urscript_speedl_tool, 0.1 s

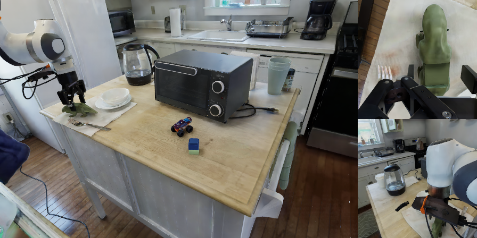R -473 397 784, 1 100 -1, 17 1 99, 68. Camera 442, -3 53 85, 100 6 0

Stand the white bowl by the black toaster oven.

speedl(in_tool([-0.051, 0.005, -0.144, -0.17, 0.06, -0.11]), a=5)
rq_move(65)
